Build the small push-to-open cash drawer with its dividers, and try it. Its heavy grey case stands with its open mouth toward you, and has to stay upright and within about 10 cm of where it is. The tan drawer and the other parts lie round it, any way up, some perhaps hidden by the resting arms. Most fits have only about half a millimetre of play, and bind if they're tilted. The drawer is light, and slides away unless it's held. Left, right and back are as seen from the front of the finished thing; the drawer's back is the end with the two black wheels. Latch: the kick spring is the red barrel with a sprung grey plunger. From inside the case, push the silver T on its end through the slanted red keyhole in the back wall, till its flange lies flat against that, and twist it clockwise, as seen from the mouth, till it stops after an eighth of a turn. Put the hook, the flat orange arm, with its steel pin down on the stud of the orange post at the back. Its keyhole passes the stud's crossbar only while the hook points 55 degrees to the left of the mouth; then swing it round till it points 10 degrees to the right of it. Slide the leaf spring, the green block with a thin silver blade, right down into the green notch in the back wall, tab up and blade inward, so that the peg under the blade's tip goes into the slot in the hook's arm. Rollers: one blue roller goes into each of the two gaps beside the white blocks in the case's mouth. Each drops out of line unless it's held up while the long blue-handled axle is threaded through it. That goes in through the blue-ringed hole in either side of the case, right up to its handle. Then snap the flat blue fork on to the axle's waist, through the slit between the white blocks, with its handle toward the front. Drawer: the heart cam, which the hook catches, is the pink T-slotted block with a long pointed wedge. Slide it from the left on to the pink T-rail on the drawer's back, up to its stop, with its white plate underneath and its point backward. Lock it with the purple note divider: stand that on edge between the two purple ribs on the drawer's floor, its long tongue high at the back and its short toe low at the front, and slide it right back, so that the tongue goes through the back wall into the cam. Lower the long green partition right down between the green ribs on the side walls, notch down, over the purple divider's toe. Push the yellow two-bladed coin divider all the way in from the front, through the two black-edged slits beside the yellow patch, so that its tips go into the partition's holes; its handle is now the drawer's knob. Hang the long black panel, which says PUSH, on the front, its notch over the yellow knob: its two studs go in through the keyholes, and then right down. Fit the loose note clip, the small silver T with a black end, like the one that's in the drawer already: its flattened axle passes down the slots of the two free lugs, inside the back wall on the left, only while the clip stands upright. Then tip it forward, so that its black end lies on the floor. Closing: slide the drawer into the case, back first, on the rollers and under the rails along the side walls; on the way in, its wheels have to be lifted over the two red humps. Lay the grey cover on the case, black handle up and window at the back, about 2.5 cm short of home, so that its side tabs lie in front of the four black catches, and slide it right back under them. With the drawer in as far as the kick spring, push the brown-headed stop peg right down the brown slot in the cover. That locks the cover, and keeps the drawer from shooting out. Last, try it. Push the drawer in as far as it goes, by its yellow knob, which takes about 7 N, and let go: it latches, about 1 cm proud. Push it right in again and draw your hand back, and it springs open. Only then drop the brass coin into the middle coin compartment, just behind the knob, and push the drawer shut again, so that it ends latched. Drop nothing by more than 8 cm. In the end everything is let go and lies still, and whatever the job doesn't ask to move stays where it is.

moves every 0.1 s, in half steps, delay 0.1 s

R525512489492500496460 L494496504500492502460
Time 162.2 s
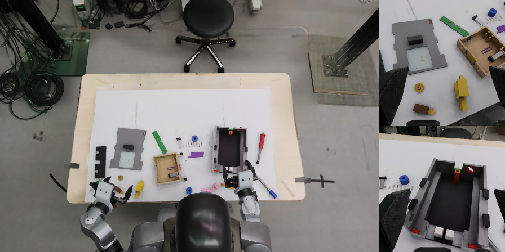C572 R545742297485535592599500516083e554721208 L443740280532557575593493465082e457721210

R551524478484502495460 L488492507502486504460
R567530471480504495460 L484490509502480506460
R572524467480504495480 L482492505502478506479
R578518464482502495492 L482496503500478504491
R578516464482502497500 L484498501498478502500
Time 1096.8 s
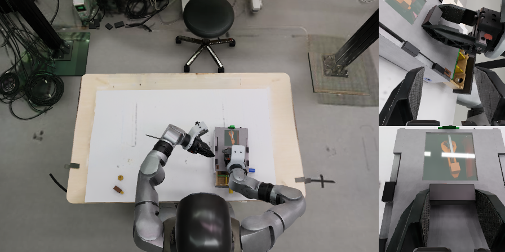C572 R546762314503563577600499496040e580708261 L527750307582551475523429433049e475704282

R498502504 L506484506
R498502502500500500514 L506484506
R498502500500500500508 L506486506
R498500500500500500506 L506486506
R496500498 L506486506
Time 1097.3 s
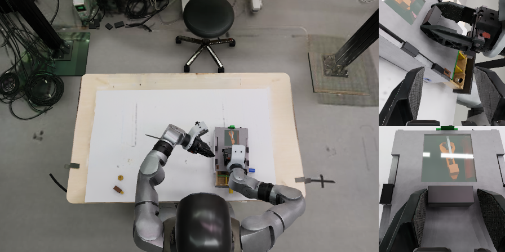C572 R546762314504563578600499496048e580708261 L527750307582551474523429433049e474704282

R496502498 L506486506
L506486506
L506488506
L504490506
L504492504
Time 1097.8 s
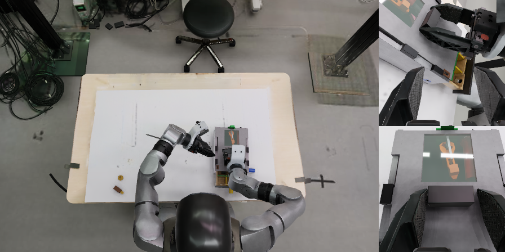C572 R546762314504563578600499495048e580708261 L527749308582551475523430432049e474704282

L504492504
L504492502
L504494502
L504492502
L502494504
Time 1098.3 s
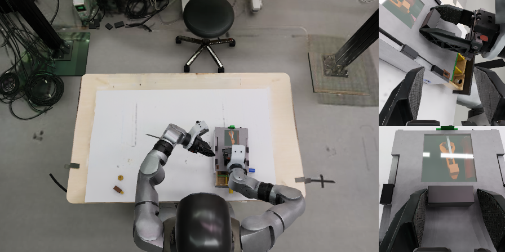C572 R546762314504563578600499495048e580708261 L527749308582551475523430432049e475704282

L502494502
L502494504
L504492502
L504494502
L504494502
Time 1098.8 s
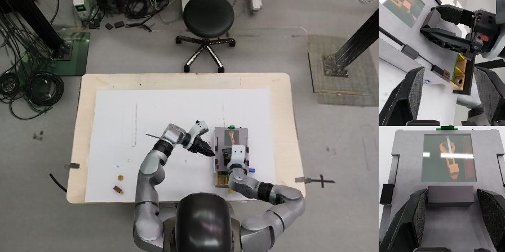C572 R546762314504563578600499495048e580708261 L527749308582551475523430432049e474704282

L504494502
R498494490 L476502495504490500482
R497488480 L447512488506478504482
R497484476 L447508479508478502489
R501472472 L463504474510476502500
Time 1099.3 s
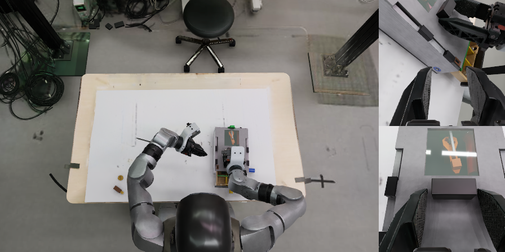C572 R545762311503565576600499497048e581707260 L519753307582555484532432434033e464706278

R500462468 L457508482512468503500
R510448465511496512500 L451508486512462505500
R518442465515492525500 L459504490514462503500
R543440472519490525500 L464498500514464503500
R547442480521490521500 L468494506514466501500
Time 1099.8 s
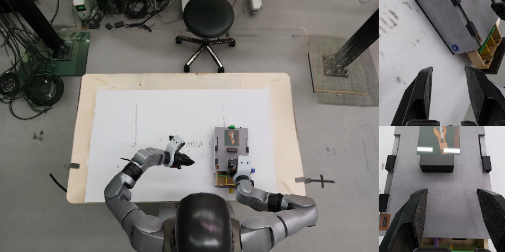C572 R550756301499565576600503499048e587701253 L506759301578562508553439441032e447711265

R547448486519490517500 L476492505512472501500
R549454484516490509500 L472496505510470502500
R555458479514490503500 L468496506510470504500
R557462477514492499500 L468498506508470504500
R563464473512492495500 L466496506508470504500e488508455
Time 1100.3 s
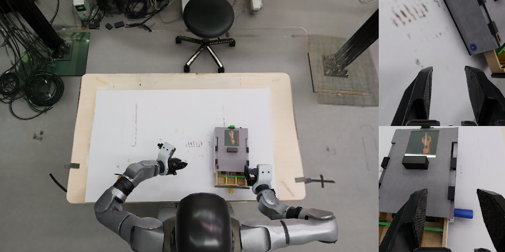C572 R563749295489559580599510506048e592686245 L498761300571565528569445452032e440712254

R562464467508490492500 L464498504508470504500e490508452
R561466467506488490500 L462500504508470506500
R560466463503488488500 L460498508510470508500
R564468459501488486500 L458500506508470510500
R564468457499490486500 L460500502506470508500
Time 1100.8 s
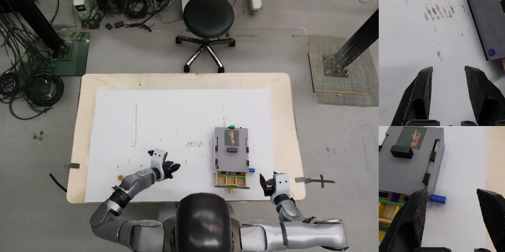C572 R575744286485559580599504516048e591676241 L490763300559567545581451467032e438714244

R543476476502494490500 L452502498506466510500
R524486491502498494500 L444504497506462510500
R514490499 L438504497507458512500
R514492499 L436504493507456514500
R514492501 L434504491507456516500
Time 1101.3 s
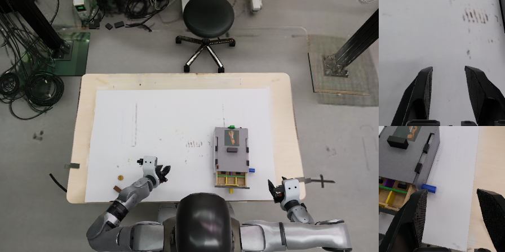C572 R580741282483560578598501520048e590672240 L479766298539571559590459490032e437713235

R512492501 L433504487507458516500
R512492501 L431504485505458518500
R512492501 L431504481503458518500
R512492501 L433502477503458518500
R512492501 L433504471503458518500
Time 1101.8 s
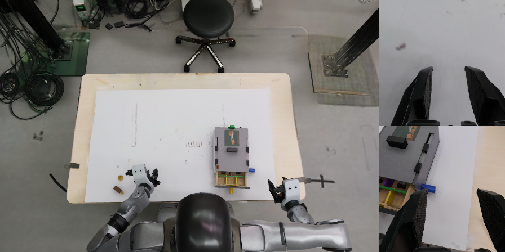C572 R580741282483560578598501520048e590672240 L464769294509573568593470519032e439713226

R512492501 L434504467503458518500
R508494502 L434502465501458518500
R506496500 L436502459499458518500
R504496500 L438500455499458520500
R504496500 L442500451499458520500
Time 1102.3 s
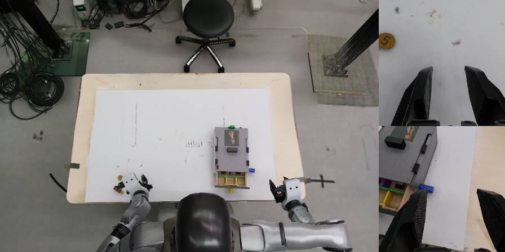C572 R581741282484560579598500520048e590672240 L451770286478573565585482549032e442715219

R504498500 L444500451499460520500
R504496500 L460498462499474514500
R504496500 L470498463497476514500
R504498500 L474500461497476514500
L478502459497476514500
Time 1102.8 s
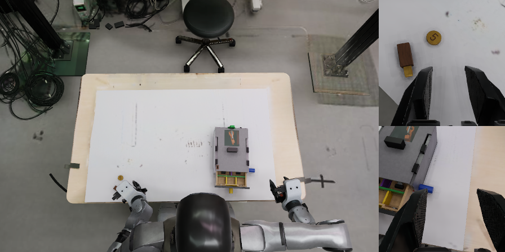C572 R581740282484560579598500520048e590672240 L442770279456570556572490569032e446717215

L484502467496484510500
L489500471496488508500
L491500470496488508500
L492502468496488508500
L495502472496490506500
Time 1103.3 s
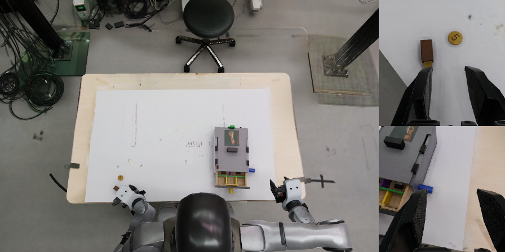C572 R581740282485560579598499520048e590672240 L439770274445567549563495578032e450718213

L495502472496492506500
L495502474496492506500
L495502472496490506500
L497500476496492506500
L499500482498496504500
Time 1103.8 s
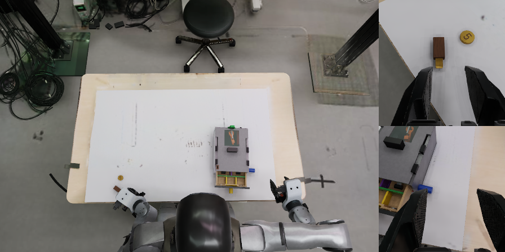C572 R581740282485559579598499520048e590672240 L438771271439566544557498582032e452719212

L499500484
L501502486
L501502486
L501502488
L501500488
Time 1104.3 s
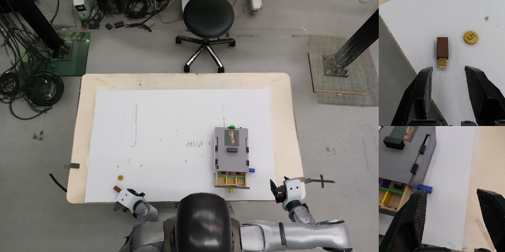C572 R581740282485559579598499520048e590672240 L437771271437565543556498583032e453720211

L501500488
L501500488
L501500488
L501500488
L502498494
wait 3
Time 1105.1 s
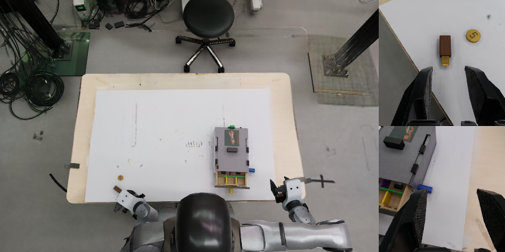C572 R581740282485559579598499520048e590672240 L437771269437565543556499583032e453719211

hold
L490514504
L480524509
L478524507
L478522503
L480522505500496498500
L480520505
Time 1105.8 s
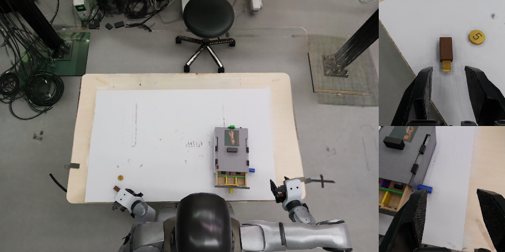C572 R581740282485559579598499520048e590672240 L435774271438565544557499582032e453720213

L484516503
L488512505
L488512505
L488512505
L488512503
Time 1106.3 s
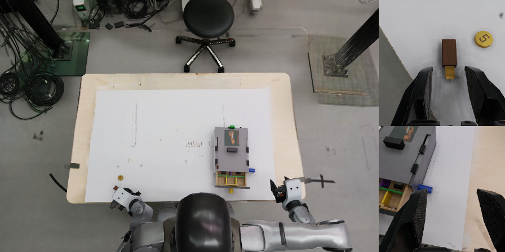C572 R581740282485559579598499520048e590672240 L432778272438565543557499582032e453721214

L488510505
L490508504
L492506502
L494504500
L496502500
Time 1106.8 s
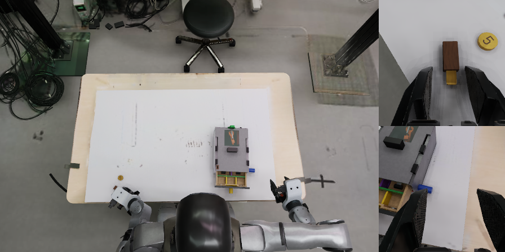C572 R581740282485559579598499520048e590672240 L431779273438565543556500583032e453722215

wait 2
L496498500
L496494502
L496498504502496498500
L494502504
L496506502
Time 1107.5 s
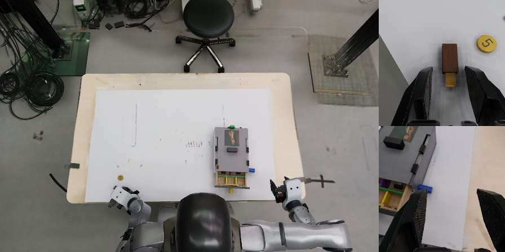C572 R581740282485559579598499520048e590672240 L430779273438566543556499583032e452722216

L496504500
hold
hold
hold
L498500500500498500468
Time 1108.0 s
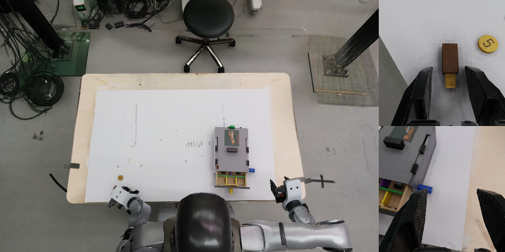C572 R581740282485559579598499520048e590672240 L430779273438566542555498583032e453722216

L498500500500498500468
L498500500500498500482
L498500500500498500485
L500500500500498500485
L500500500500500500485
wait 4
R486498501506488506481 L500480500
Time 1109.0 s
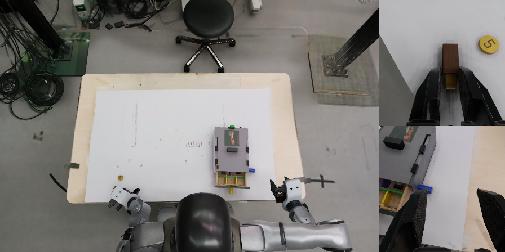C572 R581740282485559579598499520048e590672240 L430779273437566542554498584015e452722216

R474498501515474511481 L500462500
R466496502519464515490 L502452502506516496490
R462496500521458515500 L506454506510530490490
R464494500521460513500 L512460509513538487490
R464494502521460511500 L521464515517540485490
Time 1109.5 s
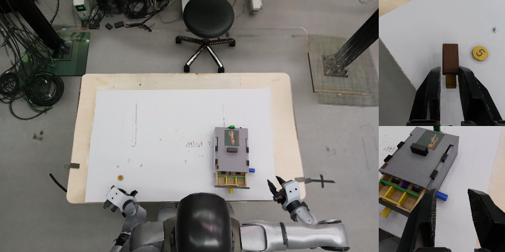C572 R575740282463549579591505540030e592678240 L429771273444566551564495577015e447715212

R466494504522460509500 L525468515519538485490
R466492506524460509500 L527470515517538487490
R468492506524460507500 L531470515517538487490
R468492506524460507500 L533472512517538487490
R468492506524460505500 L537472510517538487490
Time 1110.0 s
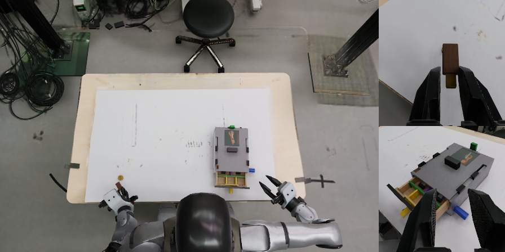C572 R566739281433532567572503570030e592688241 L436765276473562573584478550015e442705208

R468492508524462505500 L536472508518538489490
R466492508526462503500 L536474506516538489490
R466494506526462503500 L536476506516540489490
R466494506526462501500 L538478506516540489490
R468494508526462499500 L538480504514538489490
